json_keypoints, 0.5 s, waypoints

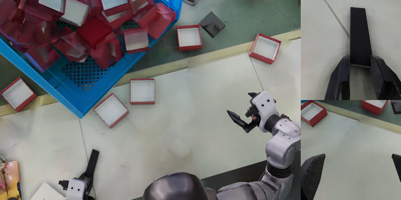R 234 -276 182, 75 32 -58, 39 -92 -1, 82. L 164 233 11, 70 -40 -59, -50 -87 0, 21. Camera 105 34 964, 26 -7 -96, -26 -96 0
{"right": {"points": [144.9, -314.0, 252.6, 214.8, -228.5, 183.1, 254.1, -322.8, 181.8]}, "left": {"points": [80.2, 280.9, 81.8, 153.8, 214.6, 10.9, 174.4, 250.5, 10.8]}}

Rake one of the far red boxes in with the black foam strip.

{"left": {"points": [84.6, 282.3, 130.4, 164.6, 229.1, 57.9, 174.7, 246.4, 59.1]}}
